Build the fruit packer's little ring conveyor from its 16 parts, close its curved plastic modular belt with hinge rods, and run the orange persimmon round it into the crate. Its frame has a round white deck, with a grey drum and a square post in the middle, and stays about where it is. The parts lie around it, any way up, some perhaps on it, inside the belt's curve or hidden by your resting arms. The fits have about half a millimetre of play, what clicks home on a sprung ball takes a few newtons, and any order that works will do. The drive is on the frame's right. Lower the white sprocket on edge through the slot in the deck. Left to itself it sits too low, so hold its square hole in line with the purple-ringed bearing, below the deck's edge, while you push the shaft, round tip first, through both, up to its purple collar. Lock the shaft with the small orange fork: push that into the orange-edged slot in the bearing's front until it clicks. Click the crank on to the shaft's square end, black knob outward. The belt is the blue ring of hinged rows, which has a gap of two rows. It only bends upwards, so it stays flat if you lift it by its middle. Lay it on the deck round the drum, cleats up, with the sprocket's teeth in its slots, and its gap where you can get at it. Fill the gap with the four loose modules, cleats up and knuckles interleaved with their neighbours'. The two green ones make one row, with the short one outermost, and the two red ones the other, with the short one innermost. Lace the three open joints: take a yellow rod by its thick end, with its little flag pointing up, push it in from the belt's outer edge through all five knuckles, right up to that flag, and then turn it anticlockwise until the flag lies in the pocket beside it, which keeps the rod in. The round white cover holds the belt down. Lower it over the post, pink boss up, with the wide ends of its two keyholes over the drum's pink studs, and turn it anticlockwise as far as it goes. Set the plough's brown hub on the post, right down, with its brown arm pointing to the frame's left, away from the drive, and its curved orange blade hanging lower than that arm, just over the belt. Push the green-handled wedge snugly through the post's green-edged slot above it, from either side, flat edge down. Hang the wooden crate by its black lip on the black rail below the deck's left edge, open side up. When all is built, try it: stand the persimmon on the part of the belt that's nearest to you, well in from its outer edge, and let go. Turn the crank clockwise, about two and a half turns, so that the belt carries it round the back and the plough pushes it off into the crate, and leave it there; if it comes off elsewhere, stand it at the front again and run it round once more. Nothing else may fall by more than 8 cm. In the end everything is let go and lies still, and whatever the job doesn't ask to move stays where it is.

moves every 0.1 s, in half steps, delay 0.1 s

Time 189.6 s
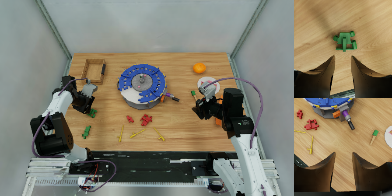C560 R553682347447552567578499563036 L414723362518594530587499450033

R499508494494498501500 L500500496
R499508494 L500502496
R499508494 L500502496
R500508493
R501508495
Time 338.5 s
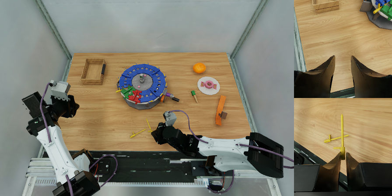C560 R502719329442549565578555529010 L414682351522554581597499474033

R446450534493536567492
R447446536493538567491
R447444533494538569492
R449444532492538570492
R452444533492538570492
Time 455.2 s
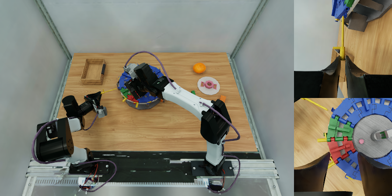C560 R482695378445567550568500574060 L434708382568520571511592464009

R498510497500494500500 L514514492
R495512499 L511516491
R496512500 L508516490
R496512500 L504516491
R496512500 L504516491
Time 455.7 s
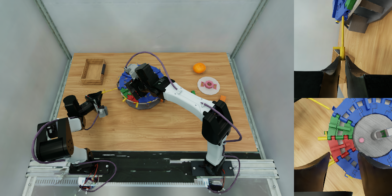C560 R483695377445567550567500574060 L435708383568520571511593464009

R496512500 L503516489
R496512500 L503516489
R497512499 L505516488
R497512499 L506518490
R499512498 L503516489
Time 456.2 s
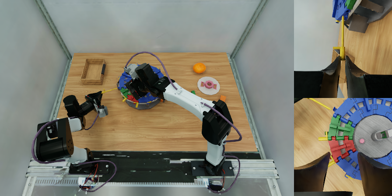C560 R482695377444566549566500575060 L435708383568520571511593464009

R498510501 L505516488
R500510500 L505518488
R500510500 L505518488
R500510500 L505518488
R500510500 L505516488
R500510500 L506516490
R500510500 L504514491
R500510500 L501510495
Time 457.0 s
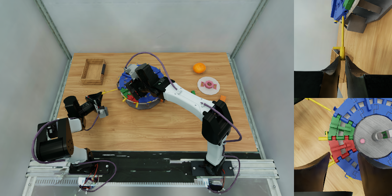C560 R482695377443566549566500576060 L436709382567520571512592463009

R500508500 L501510495
R500508500 L501510495
R498506501 L501510495
R498506501 L501510495
R498506501 L501510495
R498506501 L501510495
R498506501 L501510495
R498506501 L501510495
R498506501 L501510495
R498506501 L502508496
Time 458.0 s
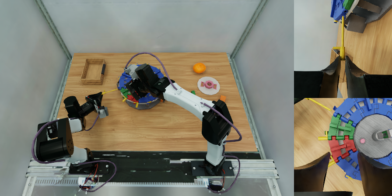C560 R482695377443566549566500576060 L436710382567520571512592462009

R498504501 L502504499
R500506500
R498504501
R498504501 L504502500
R500506500 L508502502
R500506500 L505502501
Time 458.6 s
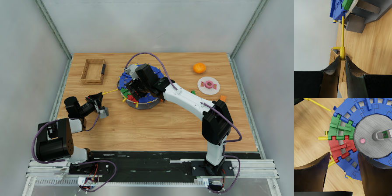C560 R482695377443566549566500576060 L436710382567520571512592462009

R498506501
R498504501
R500506500
R500504500
R498504501
R500506500
R500506500
R500506500
R500504500
R500504500
R500506500
R498506501
R500506500
R500504500
R500504500
R500506500
R500504500
R500504500
R500506500
R500506500
R500506500
R500506500
R500506500
R500506500
R500504500 L504500500
R500504500 L507502500
R500504500 L507502500
R500504500 L505502501
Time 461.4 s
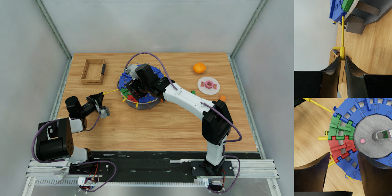C560 R482695377443566549566500576060 L437710382567521571512592462009

R500504500
R500504500
hold
hold
hold
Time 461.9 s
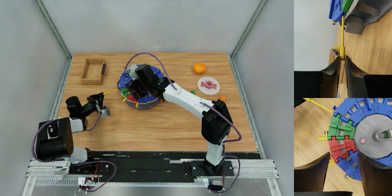C560 R482696377444567549566500576060 L437710382567521571513592462009

hold
hold
L503500498
L506500499
L506500499
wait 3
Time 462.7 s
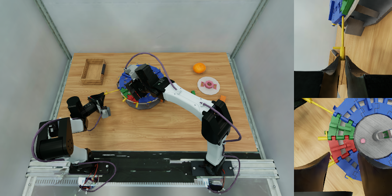C560 R482696377444567549566500576060 L438710382567521571512592462009

hold
L503498501
L505498501
L506498503
L506498503
L504500502
hold
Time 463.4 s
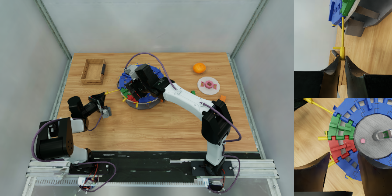C560 R482696377444567549566500576060 L439710382567521571512592462009

hold
hold
hold
L503500501
L504500502
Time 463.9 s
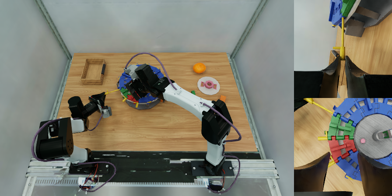C560 R482696377444567549566500576060 L440710382567520571512592462009

L505500501
L506500503
L509500504
L509500504
L509500504
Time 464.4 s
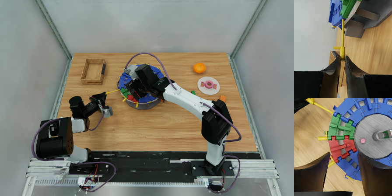C560 R482696377444567549566500576060 L441710383567520571512592462009

L509500504
L512500505
L512502505
L509502504
L504502502
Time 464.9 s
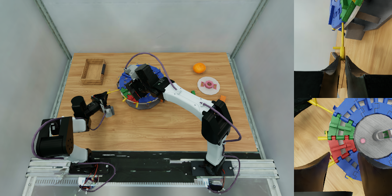C560 R482696377444567549566500576060 L443710383567520572512592463009

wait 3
L503500501
L505500501
L509500504
L513500506
L516500507
L518500508
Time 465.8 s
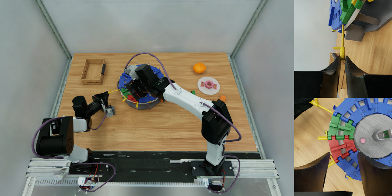C560 R482696377444567549566500576060 L444711384566520572512592463009

L518500508
L517502509
L517502509
L519502509
L514502508
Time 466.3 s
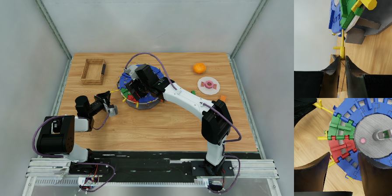C560 R482696377444567549566500576060 L447711385566520572512592463009

L510502506
L505500504
L505500504
L505502504
L505502504
L505500504
L505500504
L505502504
L505502504
L505502504
L505502504
L505500504
L505502504
L502502503
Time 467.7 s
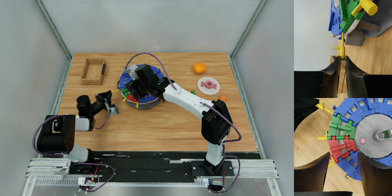C560 R482696377444567549566500576060 L448711385567520572512592463009

hold
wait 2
L501502502
L504502502
L509500504
L513502506
